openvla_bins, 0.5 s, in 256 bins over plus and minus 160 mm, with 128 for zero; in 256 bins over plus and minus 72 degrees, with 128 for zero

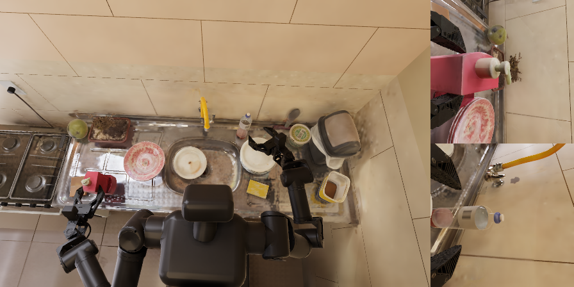R 205 -73 1281, -53 -62 58, 84 -45 29, 95. L -604 205 1199, 0 -76 65, 100 3 4, 66. Camera 1337, 0 -38 -92

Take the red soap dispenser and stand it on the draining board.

128 128 128 128 128 128 255 109 130 140 128 128 128 70
